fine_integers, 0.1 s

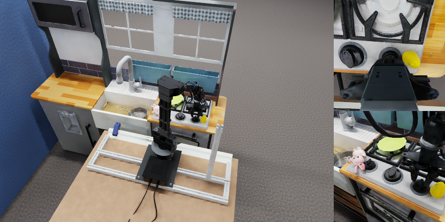R 248 -91 40, 0 0 -100, 8 -100 0, 21. Camera -605 -182 895, 69 19 -70, 27 -96 0
24814,-9142,4018,31377,1202,18,2119

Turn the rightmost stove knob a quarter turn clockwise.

24714,-9085,3457,31413,1090,-38,2064
